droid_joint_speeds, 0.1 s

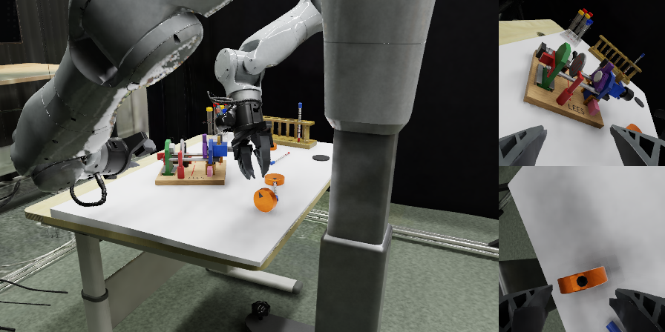R joints -35 -44 -8 -102 73 52 17, 213 -53 77, -35 40 -85, 75 -42 -51, 50. L joints 44 -52 -7 -51 -73 4 -62, 428 66 116, 8 -95 -30, -77 -25 59, 49. Camera -139 736 389, 41 -85 -32, -90 -43 0

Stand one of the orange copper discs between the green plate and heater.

[0.24, -0.15, -0.28, 0.14, -0.37, -0.15, 0.49, 0.36, 0.00, 0.00, 0.00, 0.00, 0.00, 0.00, 0.00, 0.36]
